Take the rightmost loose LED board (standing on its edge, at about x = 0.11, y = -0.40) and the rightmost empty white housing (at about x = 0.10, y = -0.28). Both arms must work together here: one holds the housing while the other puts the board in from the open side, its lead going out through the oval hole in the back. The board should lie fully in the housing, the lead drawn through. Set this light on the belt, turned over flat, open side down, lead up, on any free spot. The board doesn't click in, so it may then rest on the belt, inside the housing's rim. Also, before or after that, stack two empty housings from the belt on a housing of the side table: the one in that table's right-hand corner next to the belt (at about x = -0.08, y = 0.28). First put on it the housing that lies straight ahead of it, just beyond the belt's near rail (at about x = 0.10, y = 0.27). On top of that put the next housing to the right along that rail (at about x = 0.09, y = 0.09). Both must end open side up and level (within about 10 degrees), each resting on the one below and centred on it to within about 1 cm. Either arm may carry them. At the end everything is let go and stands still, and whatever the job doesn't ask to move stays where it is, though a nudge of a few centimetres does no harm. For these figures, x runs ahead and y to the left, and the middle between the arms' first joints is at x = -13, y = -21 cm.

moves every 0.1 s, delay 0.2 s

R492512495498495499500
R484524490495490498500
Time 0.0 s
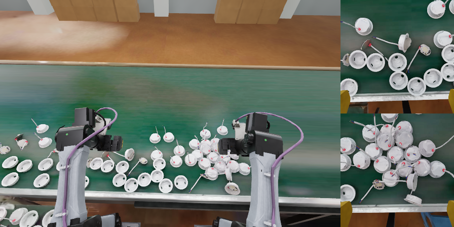C547 R568649336502590544600500497093 L431646342503589545600500494093

R479531487494486497500
R474526488496484496500
R473523490498483494500
R473522491498483494500
R474524492497484494500
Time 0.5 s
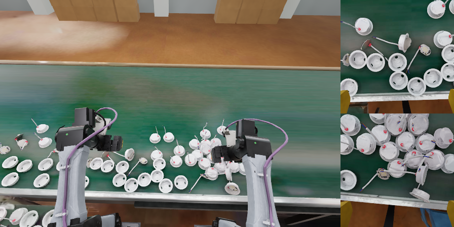C547 R559662331496594534599500513093 L431646342503589545600500494093

R474524494497485494500
R474524494497485494500
R473524495497485494500
R473524495496485494500
R473524496496486495500
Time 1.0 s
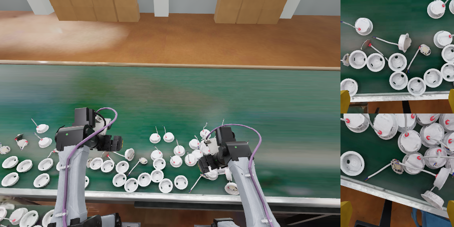C547 R547673328493597525594498535093 L431646342503589545600500494093

R473527496495486495500
R473531497494486494500
R473531497494486494500
R473531497494486494500
R473532497494486495500
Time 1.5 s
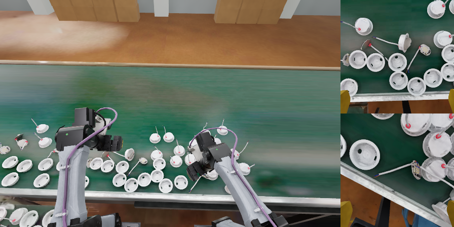C547 R534684325493599515583497555093 L431646342503589545600500494093

R474531497494486495500
R475533497494486495500
R476533497494485495500
R479532497494486495500
R486524497495489496500
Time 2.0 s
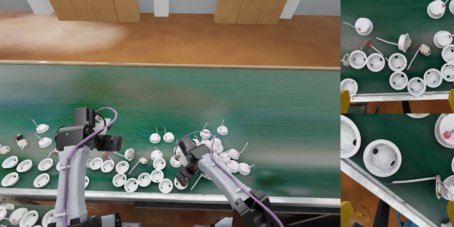C547 R523696324496600506572499570093 L431646342503589545600500494093

R491521497496491497500
R494519497497492497500
R495519495497492497500
R496518494496493497500
R498515495497494497500
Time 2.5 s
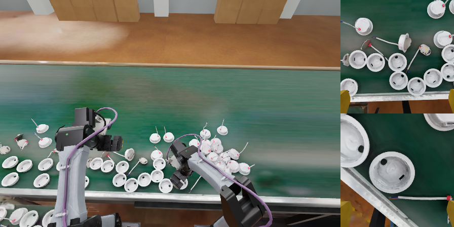C547 R517705325497600502564500577093 L431646342503589545600500494093

R499513495497495497500
R500511494497495497500
R501511494497496497500
R501512494497496497500
R502513493496497497500
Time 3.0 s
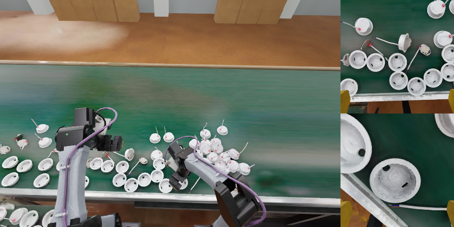C547 R516708325498600501560500580093 L431646342503589545600500494093

R502510493497497497500
R503507493497498497500
R503505493497498498500
R503504493497498498500
R503504493497498497500
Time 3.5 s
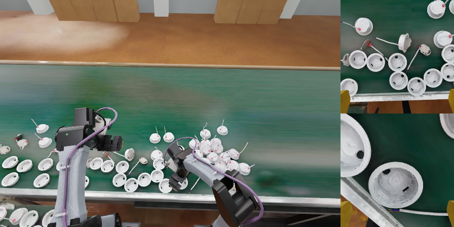C547 R516711325498600501560500580093 L431646342503589545600500494093

R503504493497498497500
R504504493497498497500
R504504493497498497500
R504504493497498497500
R504504493497498497500
R504504493497498497500
R504504493497498497500
R503503494497499498500
R503501495498499498500
R503500496
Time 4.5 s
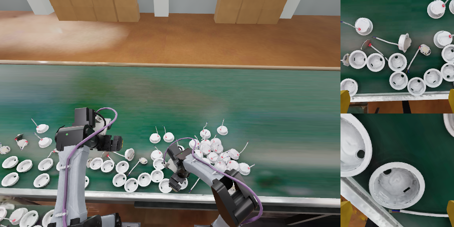C547 R516711325499600500559501581093 L431646342503589545600500494093

R503500496
R503500496
R504500496
R504500496
R504500496
R503500497
R503500497
R503500497
R503500497
R503500497
R501507498
R500513498
R498517499
R497516502
R495512507503501502500
R494510509504501502500
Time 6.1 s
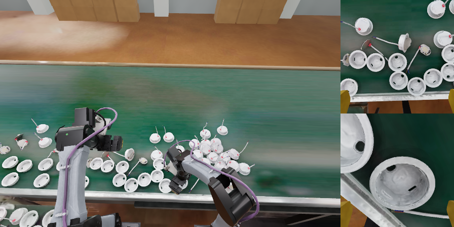C547 R517716322502600495557503582093 L431646342503589545600500494093

R494510509504501502500
R495507508503501502500
R495507507503501502500
R495508508503501502500
R496507507503501502500
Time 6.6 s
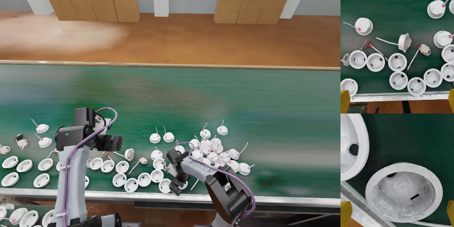C547 R517719322502600496557502582093 L431646342503589545600500494093

R496505507503501502500
R496502507503501502500
R495501507503501502500
R496500507503501502500
R496501507502501502500
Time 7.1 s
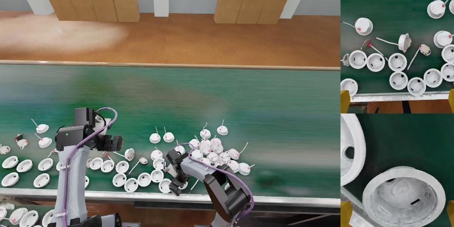C547 R517721322502600496557502582093 L431646342503589545600500494093

R496501506502501502500
R496500506502501502500
R496500507503501502500
R496500507503501502500
R496500507503501502500
R496500506503501502500
R496500506502501502500
R497500505502501502500
R497500505
R497500505
R497500504
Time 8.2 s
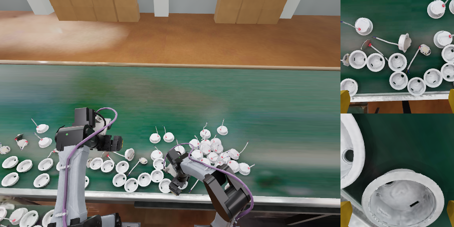C547 R516721323501600497557502582093 L431646342503589545600500494093

R497500504
R497500504
R498500504
R497500504
R498500504
R498500503
R498500503
R498500503
R498500503
R499500503501501501467
R499500503501501501467
R499493503501498501481
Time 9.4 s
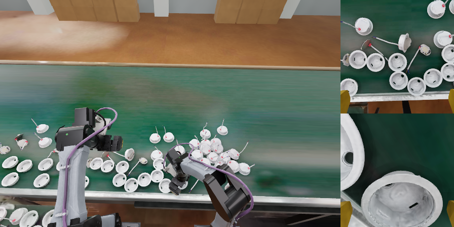C547 R516721323501600498557502582079 L431646342503589545600500494093

R500487502500495501489
R501485502500491501489
R501483502500487501489
R500484502501474501490
R499485503501462501490
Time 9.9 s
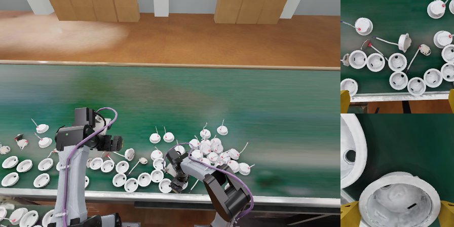C547 R516721323501600497552502586072 L431646342503589545600500494093

R499485503501453502490
R499485504501448502490
R499486504502446502490
R498486504502445502490
R500487505502452502490
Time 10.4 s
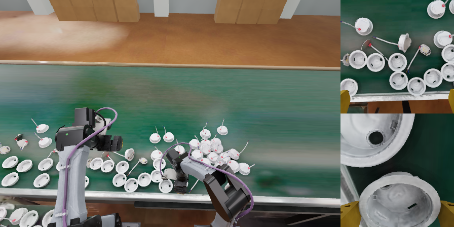C547 R517720323503600496503504600071 L431646342503589545600500494093

R502488506502460502490
R502492506502473502490
R502496505502483502490
R502499505502491502490
R501502505502496502490
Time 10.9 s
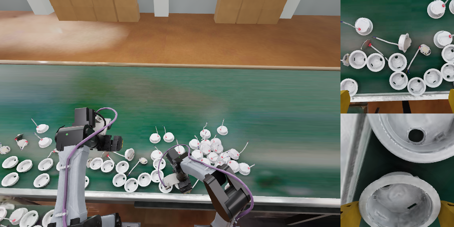C547 R518720324503600497459504591071 L431646342503589545600500494093

R501502504502498502517
R501500504501499501517
R502500504501500501513
R502499503
R502499503
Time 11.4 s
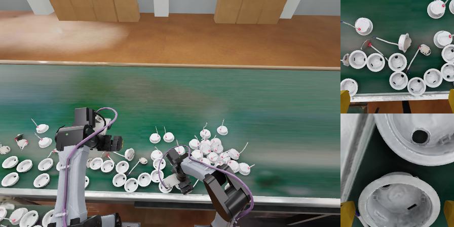C547 R518721324502600498455503589087 L431646342503589545600500494093

R502499503
R502499502
R503499502
R503485502501502501500
R503472503501504501500
R506465503503509502500 L513508498502506499493
R507460504505513503500 L526516495503511497493
R509464503505515502500 L531517494505514496500
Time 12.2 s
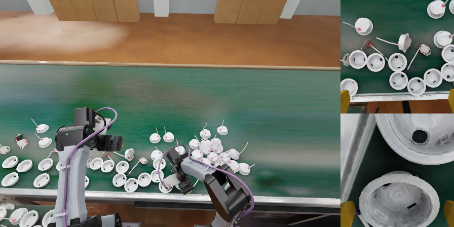C547 R518719325502600499455502589087 L431647342503589545600500494090

R512469502505518502500 L537511496509517495500
R514472502506521502500 L539508499512518495500
R514474502506520502500 L537508500511518495500
R516475501506521503500 L538509500511518494500
R518479499505522502500 L539510500511519494500
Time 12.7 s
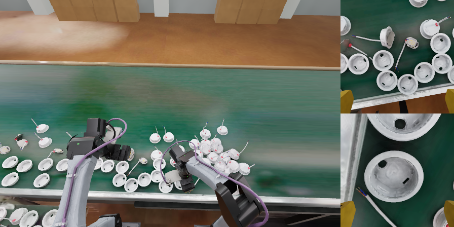C547 R520709326498600507472493596087 L443657337515589543597495476087

R519482498505521502500 L538509500511518494500
R519482497505522502500 L539509500511519494500
R520481498505523502500 L540509500512519493500
R519482499505521502500 L538508500511518493500
R520483499506522503500 L539509500511518493500
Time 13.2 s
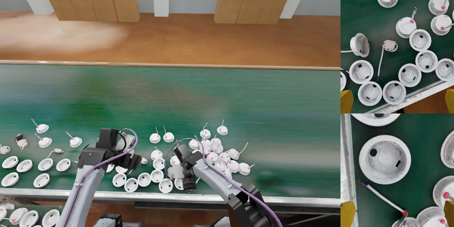C547 R524704327498599515494485599087 L456666335529585544590492456087

R521483498506522503500 L541509500512519492500
R520484498506521502500 L539508500511518492500
R519483500506522503500 L539508499511519492500
R520483500506523503500 L541507500512519492500
R520485499506521503500 L539507499512518492500
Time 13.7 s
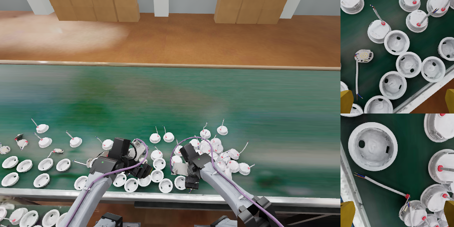C547 R529699327499597523516477596087 L468676333542581540579490439087

R521484499507522503500 L540507499512519491500
R522484499507522503500 L541507500512519490500
R520485500506521502500 L539506500512518491500
R521484500507522502500 L541509499511519491500
R522485500507523503500 L542512499511520491500
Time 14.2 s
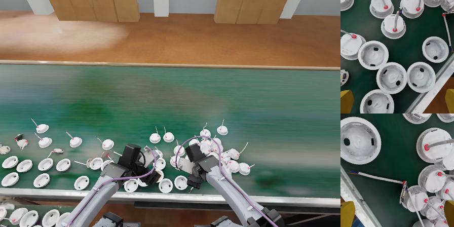C547 R535694328502595530539471588087 L481684330555576535563490423087

R521484500508521503500 L539511499510519491500
R522485500508522503500 L540512498510519491500
R523486500508522503500 L541511499511520490500
R522487501507521503500 L539510498511519490500
R522489500508522503500 L538513498511520490500
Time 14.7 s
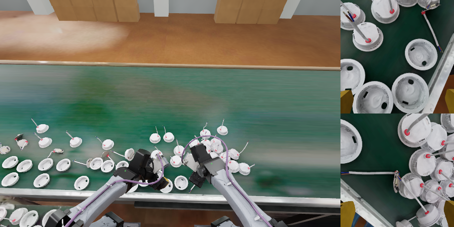C547 R540691328507593536558467575087 L493694328565571527546491412087

R520491500508520503500 L536511498511519489500
R519493500508519502500 L535510498510519490500
R515492502507515502500 L527503498509515491500
R511492503507512502460 L523500499509513491500
R509493504506510502460 L519500499508511492500
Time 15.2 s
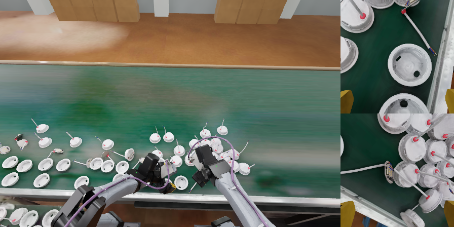C547 R546690327513592538572465561087 L503705327572567517529493404087

R508493504506509502460 L517505497506510493500
R508493504507508502482 L516505496505510494500
R507493504507507501490 L514502496505509494500
R506493505507507501500 L514500496504508494500
R505491507507506501500 L512498496504507495500
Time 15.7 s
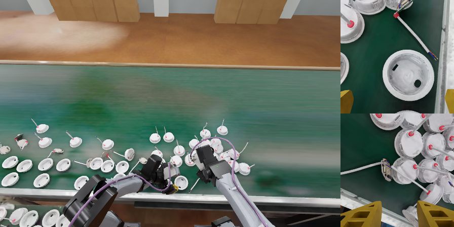C547 R547691327515592537575465556031 L507709327576563515522497402087

R504491507507505502500 L511500495503507495500
R504491507507504502500 L510502496503506496500
R504491507507504502500 L509503495502506496500
R503491507507504502500 L508501495502505496500
R503491507507504502500 L507497495502505496500
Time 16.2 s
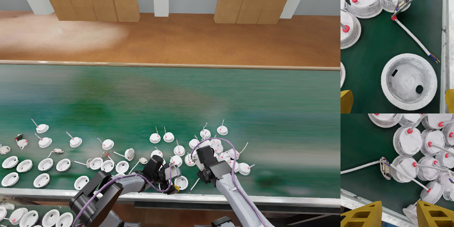C547 R548691327515592537576465554030 L509711328577562514519498402087

R503491507507504502500 L506496495502505496500
R503491507507504502500 L506496495501505497500
R503491507507504502500 L506496495501504497500
R503491507507504502500 L505497495501504497500
R502491506506503501500 L506497495501504497500
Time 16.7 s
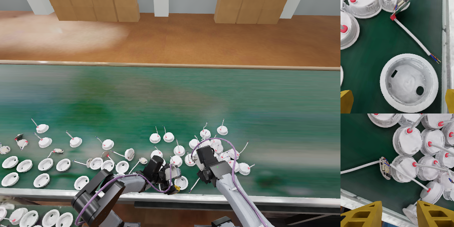C547 R548691327515591538577465554030 L509711328578561514518499402087

R501494504504502500500 L505497495501504497500
R501497502 L505497495501504497500
R500498502 L505497495501504497500
R500498502 L505497495501504497500
R500498502 L505497495501504498500
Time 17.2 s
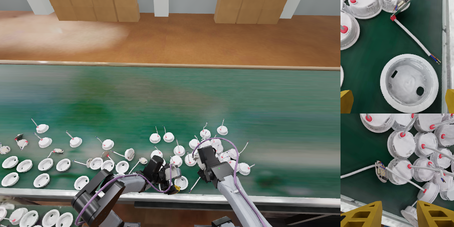C547 R549689328516590541578463550030 L509711328578561514518499402087

R500498501 L505497495501504498500
R500498501 L505497495501504498500
L505497495501504498500
L505497495501504498500
L504497495501504498500
R500498501 L503498497500503498500
R499499501 L502498498
L502498499
hold
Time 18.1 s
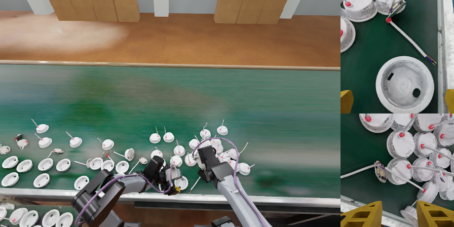C547 R549689328516589542578463550030 L510710326579560512515499401087

hold
L506504499
L511508498
L513511497
L509507500
L506505504501497499500
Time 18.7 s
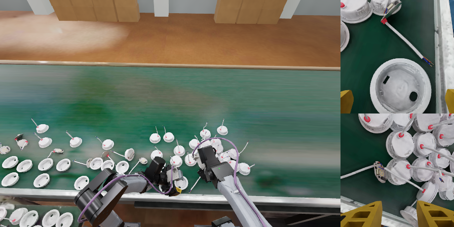C547 R549689328516589542579463549030 L513713324579560508512498401087

L503506506501496499500
L503509506501496500500
L502511505500496501500
L503510505500496501500
L503509506500495500500
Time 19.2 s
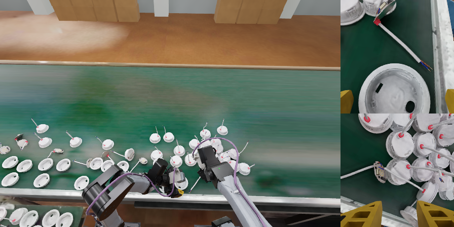C547 R549689328516589542579463549030 L515715324580559508511499401087

L501506506500495500500
L500503506501495500500
L499502506501496501500
L498502505500496501500
L498503505500496501500
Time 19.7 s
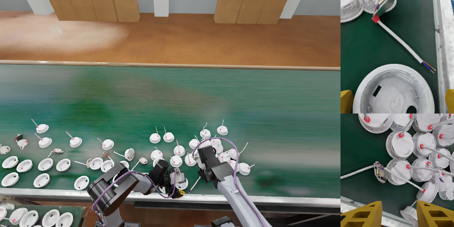C547 R549689328516589542579463549030 L516717324581558509511499401087

L498503505500496501500
L498503505500496501500
L498503504500496501500
L498503504499496502500
L498503503499497502500
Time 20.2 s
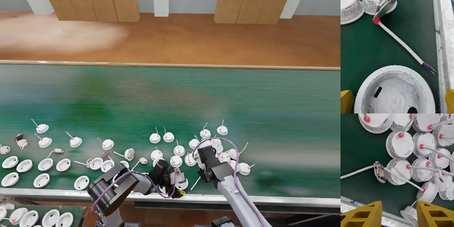C547 R549689328516589542579463549030 L517717325581558509512500401087

L498503503499497501500
L498503503
L498503502
L498502502
L498502503
L498502503
L498502503
L498502502
L498502503
L498502502
L499502502
L499502502
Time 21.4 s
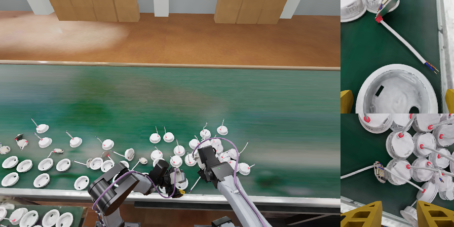C547 R549689328516589542579463549030 L516717325580559511514499401087

L499502502
L499501502
L499501502
L499501501
L499501501500499501473
L499501501500499501473
L499501501500499501486
L499501500500499501488
L499501500500500501488
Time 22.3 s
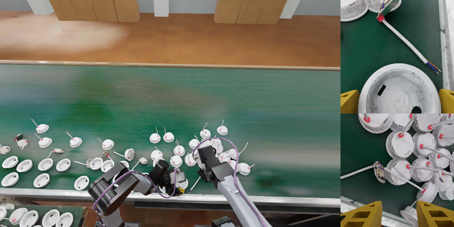C547 R549689328516589542579463549030 L516717325580559511514500401073

L499501500500500500488
L497486501
L496471502499500500490
L496471501
L495461505499500499490
L493458508497500499490
L489454508496500499490
L489449508497501498490
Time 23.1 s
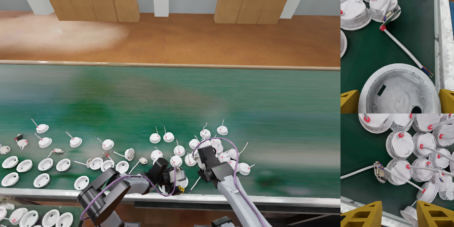C547 R549689328516589542579463549030 L515709326580559512516499401073

L488450505496503498490
L487451504495503499490
L490464501495504499490
L490463500495504499490
L489461500495504499490
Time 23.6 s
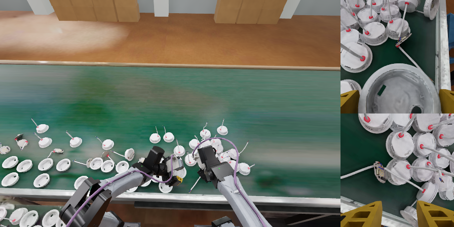C547 R549689328516589542579463549030 L512691332581557513518497402073

L487451503496503498490
L490456501498503497490
L490456499497504497490
L489457499496504498490
L487450503496503497490
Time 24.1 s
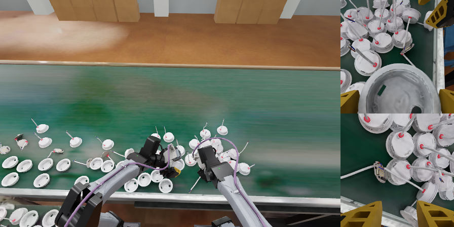C547 R549689328516589542579463549030 L509680336581557511517493402073

L490460500497503497490
L489463498495504498490
L489463497494504499490
L488456502494503498490
R499512498500494496500 L489461501495503498490
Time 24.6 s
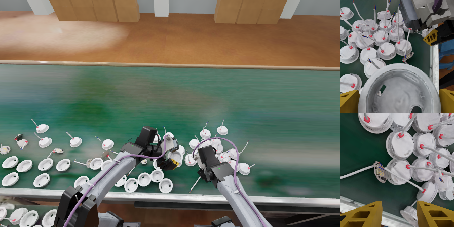C547 R549689328516589542579463549030 L506665340583556510517492402073

R497524496499489491500 L490470497493503498490
R497537493498485486500 L493484492493504499490
R499542491498483483500 L494490491494503499490
R501541495499482483500 L496493490496503499490
R502538499500483484500 L496493492497503498490
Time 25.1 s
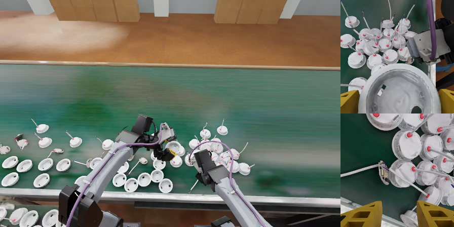C547 R547697326519589542568457559030 L504656343583555508517490402073

R503528502501487487500 L497491494498503498490
R504524504501489489500 L497491494498502498490
R504521505501490490500 L497491495498502498490
R505522504500491491500 L497491495498502498490
R505519501499493492500 L497490495499502498490
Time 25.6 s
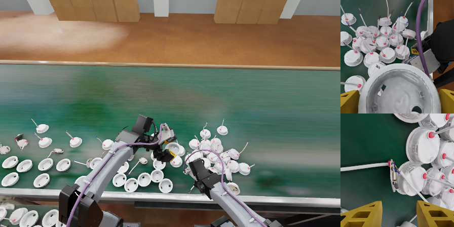C547 R547707327524585547552448568030 L504656342583556507516488402073

R505516501499495494500 L497490495499502498490
R505514501499497496500 L497490496499502498490
R507516500498498496500 L497490495499502498490
R508516499497499497500 L497490496499502498490
R508516499497499497500 L497490496499502498490
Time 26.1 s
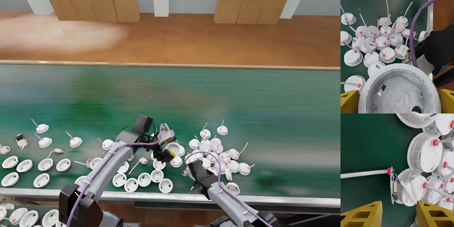C547 R547711329525584549545445570030 L504656342583556507516488402073

R509516499497499497500 L497490495499502498490
R509515496497499498500 L497490496499502498490
R508513494497500498500 L497490496499502498490
R507511493497500498500 L497490496499502498490
R506510493497500498500 L497490496499502498490
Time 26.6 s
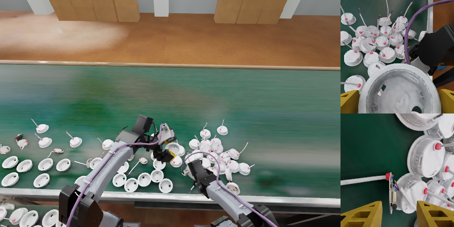C547 R548713331525583550544444570030 L504656342583556507516488402073

R507511492496500498500 L497490496499502497490
R507511492496500498500 L498492496499502498490
R507511492496500498500 L499495496
R507511492496500498500 L500496496
R507511491496500498500 L500496497
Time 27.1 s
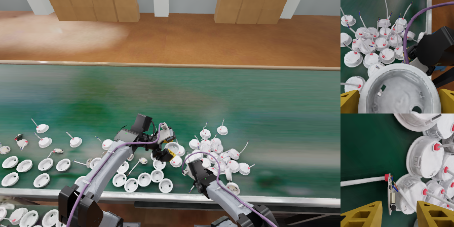C547 R548713332525583550545444570030 L503655342583555506515488402073

R507511491496500498500 L500497497
R506509492496500498500 L500497497
R505507494497500498500 L500497498
R505507494497500499500 L500497498
R505507494497500499500 L500497498
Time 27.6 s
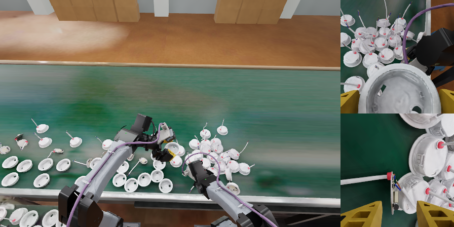C547 R548714331526583549544445570030 L503654342583555506515488402073

R505507494497500499500 L500497498
R505507494497500499500 L500497498
R504507494497500499500 L500497498
R504507494497499499500 L500499498
R503506495 L499500499
R503505496
R502504496
R502504496
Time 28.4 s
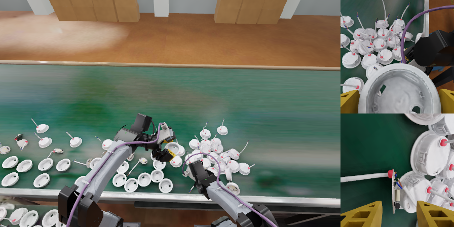C547 R549715330526583549544445571030 L503654341584554505514487402073

R501504496
R501504496
R501504496
R501504496
R501506495498500499492
R500507494497499499492
R500506495497499499495
R499504497
R499503497
